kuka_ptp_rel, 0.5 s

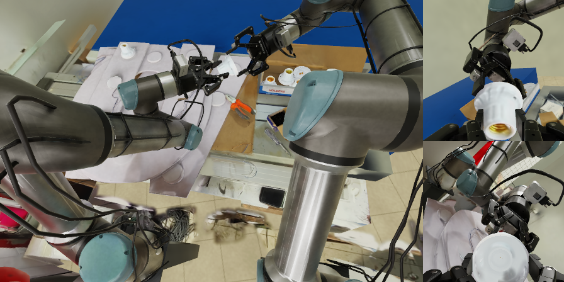R joints 89 -45 50 -32 -37 -30, 602 53 272, -51 81 -28, 39 51 76, 73. L joints 72 -69 126 -222 -122 -158, 581 85 267, 62 -75 -23, -79 -57 -23, 45. Camera 78 -7 752, 44 15 -89, 17 -98 -8

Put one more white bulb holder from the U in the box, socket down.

R: GRIP(32.2)
L: GRIP(87.6)
